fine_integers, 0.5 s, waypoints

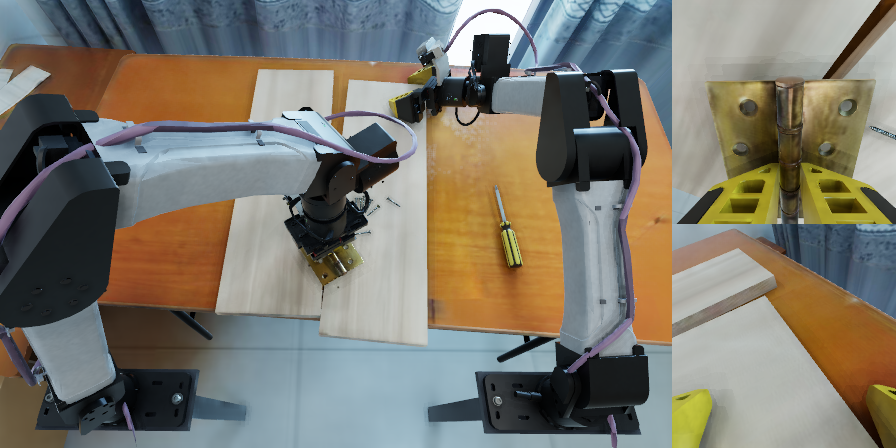R 599 -139 25, 41 83 -38, 85 -49 -17, 94. L 221 15 57, 0 -1 -100, 53 -85 1, 12. Camera -32 -1 620, 46 1 -89, 1 -100 0
59882,-13900,2528,-19320,-9721,-11570,9440,22120,1526,5733,30079,8580,-74,1194

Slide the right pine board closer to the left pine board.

59968,-14387,2594,-19382,-9446,-11505,9440,22056,1613,5532,30133,8595,-138,756
